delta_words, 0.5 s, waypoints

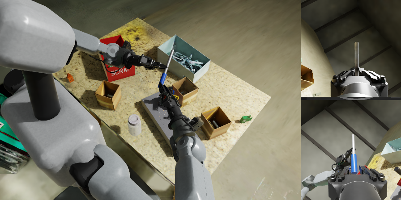R 53 685 606, -29 -2 96, 63 75 21, 31. L 67 651 681, 88 -15 -45, -34 -86 -38, 12. Camera 1045, 0 79 61, 100 0 0

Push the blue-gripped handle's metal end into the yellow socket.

R left 5 up 1 away 12 tipaway 0 open 1 L right 0 tipaway 0 close 12
